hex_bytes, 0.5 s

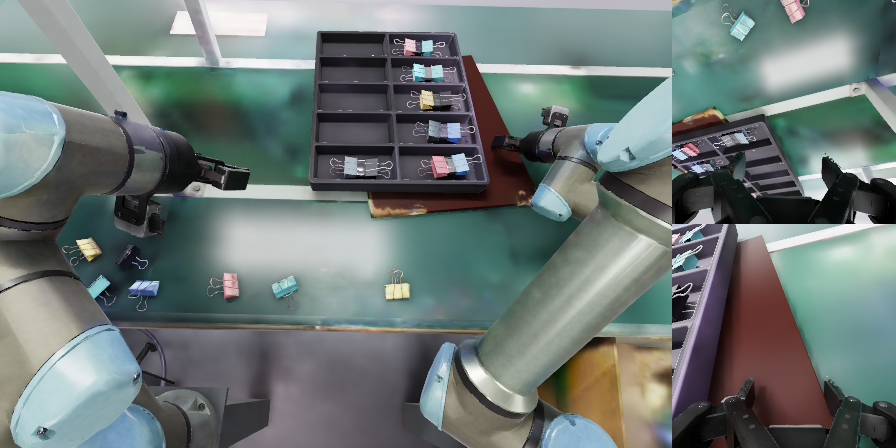R 475 728 599, -10 78 62, 97 20 -9, 73. L -176 436 315, 21 82 53, -93 0 36, 80. Camera 748, 1 90 44, 100 -1 0

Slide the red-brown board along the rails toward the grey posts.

7F474381D7FB8008052A0800800800800800800158
